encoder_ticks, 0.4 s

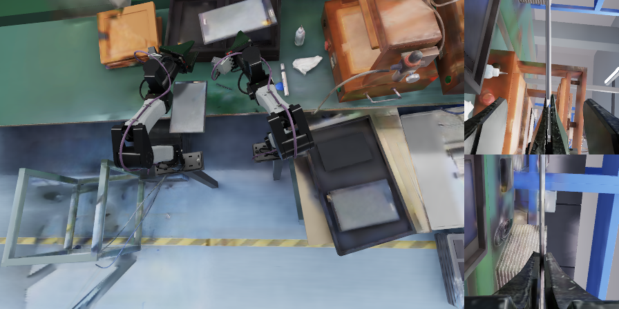R joints 15 68 29 33 -8 -89, 385 -119 423, 92 39 -10, 10 2 99, 3. L joints -9 73 32 35 20 -89, 368 59 421, 87 -48 -10, 10 -2 99, 53. Camera -266 -146 1281, 24 11 -96, -10 -98 -14
2216,2824,2383,2420,1957,1031,3,1943,2879,2409,2447,2274,1031,53

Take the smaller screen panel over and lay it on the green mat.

2228,2839,2390,2465,1951,1028,0,1940,2861,2400,2474,2289,1019,53
